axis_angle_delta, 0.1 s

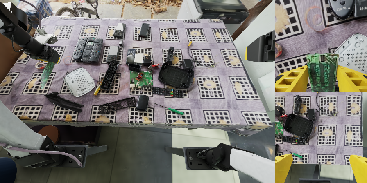R 275 -358 309, 46 0 -89, 0 -100 0, 94. L 419 422 100, 13 -3 -99, -19 -98 1, 41. Camera 54 -5 542, 42 0 -91, 2 -100 0

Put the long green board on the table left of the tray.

right position: 0.0 0.0 0.0
left position: 0.4 3.8 -3.0; rotation: 0.34 0.60 0.72 4.2; gripper: 0.0
